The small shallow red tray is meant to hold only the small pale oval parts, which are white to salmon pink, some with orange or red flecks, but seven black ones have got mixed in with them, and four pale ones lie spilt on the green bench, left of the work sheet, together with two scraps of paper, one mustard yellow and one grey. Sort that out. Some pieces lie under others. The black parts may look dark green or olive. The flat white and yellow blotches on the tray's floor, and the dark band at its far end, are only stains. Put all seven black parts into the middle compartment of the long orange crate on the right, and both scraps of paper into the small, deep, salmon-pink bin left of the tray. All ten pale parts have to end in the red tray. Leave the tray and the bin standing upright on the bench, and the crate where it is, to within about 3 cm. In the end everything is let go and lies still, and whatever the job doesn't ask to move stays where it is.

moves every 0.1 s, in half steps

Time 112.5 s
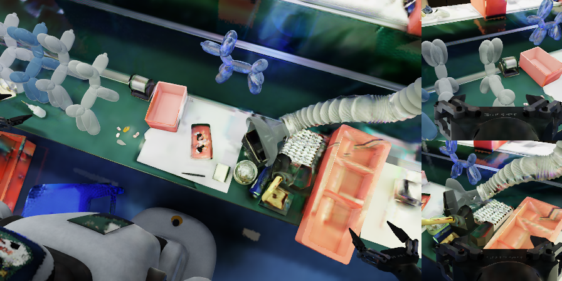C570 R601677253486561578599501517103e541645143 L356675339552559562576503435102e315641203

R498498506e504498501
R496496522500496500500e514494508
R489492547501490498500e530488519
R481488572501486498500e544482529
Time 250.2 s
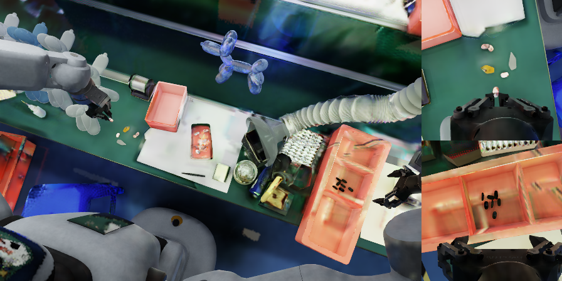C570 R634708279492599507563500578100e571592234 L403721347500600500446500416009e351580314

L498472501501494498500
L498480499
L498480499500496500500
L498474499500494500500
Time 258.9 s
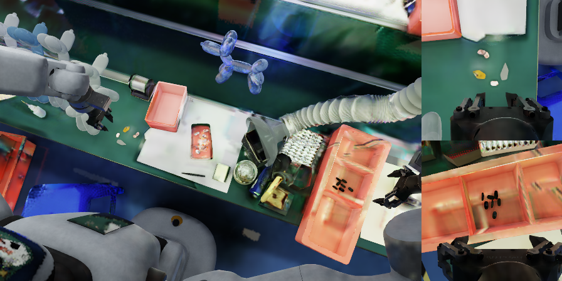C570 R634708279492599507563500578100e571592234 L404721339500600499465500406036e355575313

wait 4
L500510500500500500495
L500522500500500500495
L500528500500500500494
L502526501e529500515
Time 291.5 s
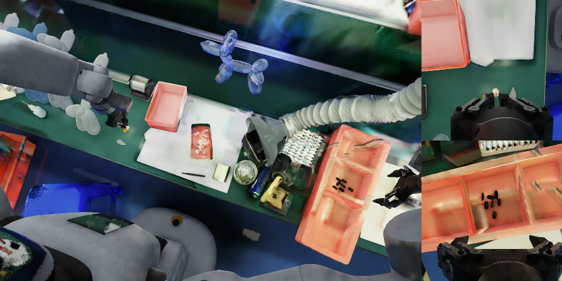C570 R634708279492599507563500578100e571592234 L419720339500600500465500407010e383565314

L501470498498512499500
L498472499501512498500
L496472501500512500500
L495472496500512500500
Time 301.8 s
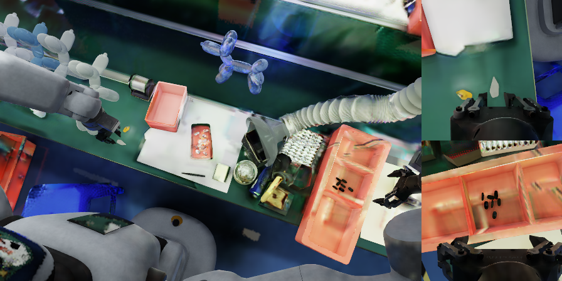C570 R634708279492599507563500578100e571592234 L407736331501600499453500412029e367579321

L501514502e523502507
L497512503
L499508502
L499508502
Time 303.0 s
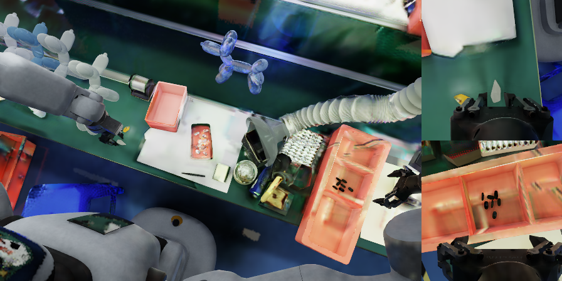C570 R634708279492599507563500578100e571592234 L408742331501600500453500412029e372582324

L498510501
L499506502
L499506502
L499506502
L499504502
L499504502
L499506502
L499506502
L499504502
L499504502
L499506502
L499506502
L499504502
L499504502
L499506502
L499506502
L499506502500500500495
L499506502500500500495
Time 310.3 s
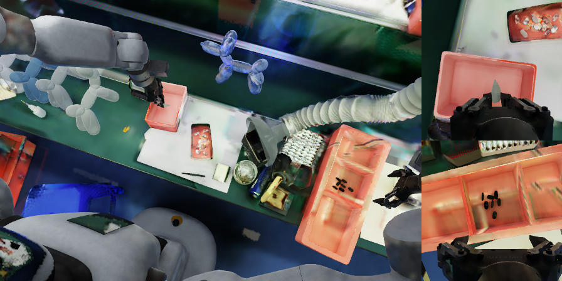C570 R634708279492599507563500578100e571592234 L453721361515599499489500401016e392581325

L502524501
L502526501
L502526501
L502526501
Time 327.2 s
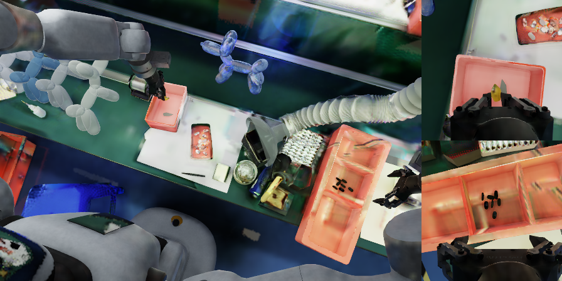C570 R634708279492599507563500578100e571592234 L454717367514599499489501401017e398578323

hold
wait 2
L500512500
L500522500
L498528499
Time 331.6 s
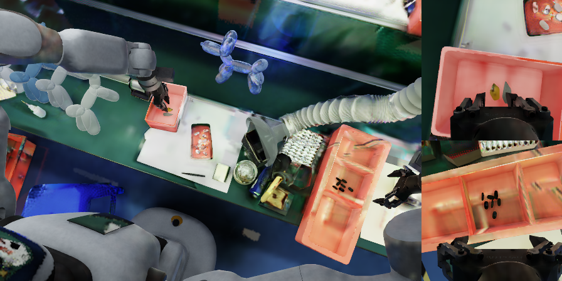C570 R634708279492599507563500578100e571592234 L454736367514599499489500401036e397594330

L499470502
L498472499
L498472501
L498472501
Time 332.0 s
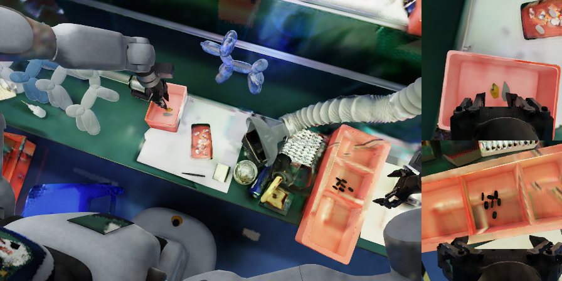C570 R634708279492599507563500578100e571592234 L455730367514599499489500401036e396590329

L496472501
L494472500
L494472500
L491474502
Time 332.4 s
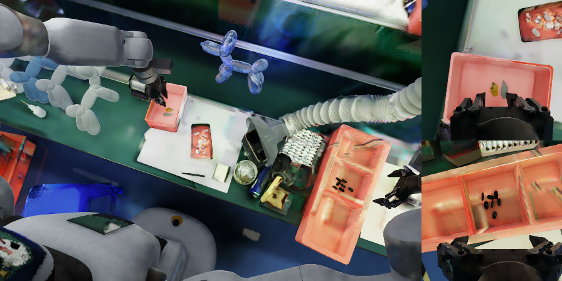C570 R634708279492599507563500578100e571592234 L454725367514599499489500401036e394586327

L489474501500500500540
L487474502500500500540
L486474504500500500540
L485476502500500500535
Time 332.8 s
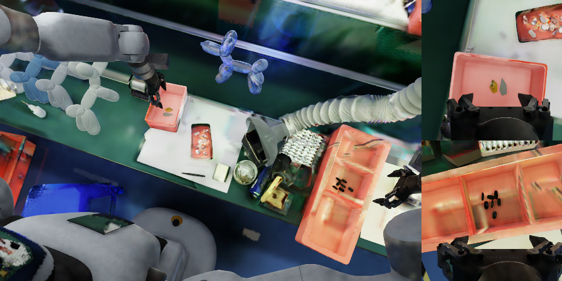C570 R634708279492599507563500578100e571592234 L453719367515599498488500401083e392582326

L485476502502498501523
L485476502502498501512e499476487
L484476504e499476487
L482476503
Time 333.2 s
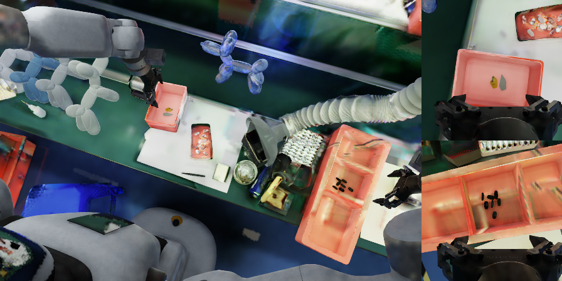C570 R634708279492599507563500578100e571592234 L451714367515599499489501401101e391578323

L483476501
L482476503
L482478503
L482478503
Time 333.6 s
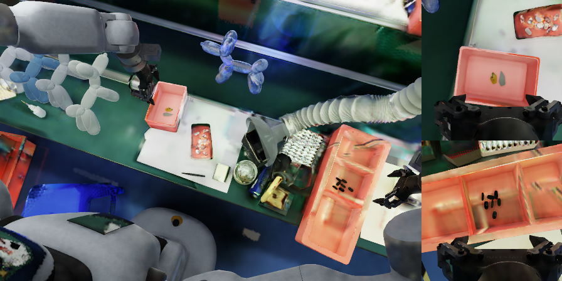C570 R634708279492599507563500578100e571592234 L448709368515599499489501401101e389575322

L487486502
L493496502e506494495
L494500498e507496498
L496500501
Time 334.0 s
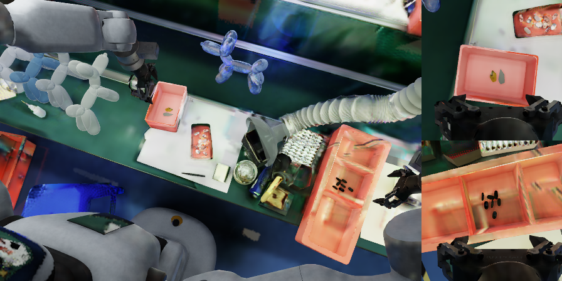C570 R634708279492599507563500578100e571592234 L447708368515599499489501401101e388574321

hold
hold
hold
hold
hold
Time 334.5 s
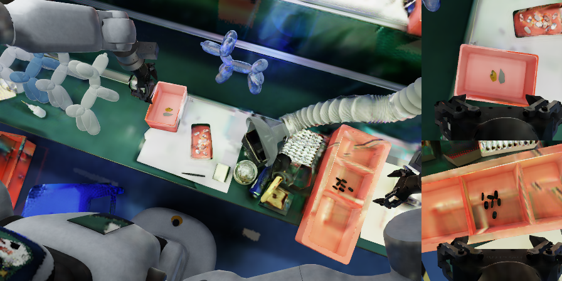C570 R634708279492599507563500578100e571592234 L447708368515599499489501401101e388573321

hold
hold
hold
hold
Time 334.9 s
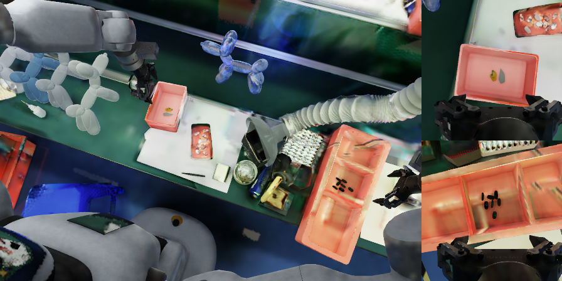C570 R634708279492599507563500578100e571592234 L447708368515599499489501401101e388573321

hold
hold
hold
hold
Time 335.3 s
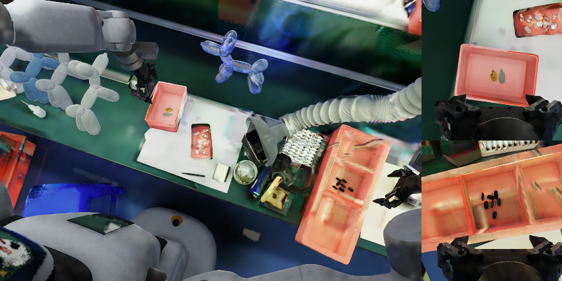C570 R634708279492599507563500578100e571592234 L447708368515599499489501401101e388573321

hold
hold
hold
hold
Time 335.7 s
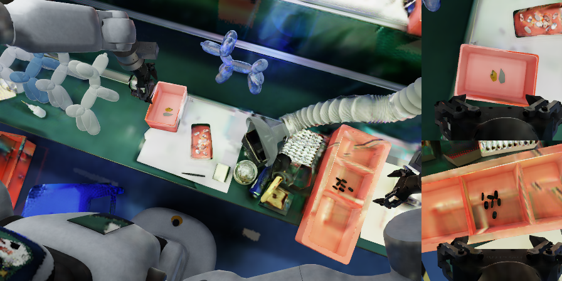C570 R634708279492599507563500578100e571592234 L447708368515599499489501401101e388573321

done
